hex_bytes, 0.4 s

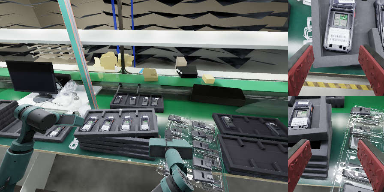R 99 472 345, 3 56 83, 100 2 -5, 43. L -360 474 434, 3 82 57, 100 0 -6, 43. Base. Camera 709, 0 56 83, 100 0 0

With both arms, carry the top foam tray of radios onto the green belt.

80080080080080080083D8008008008008008008289017D182C
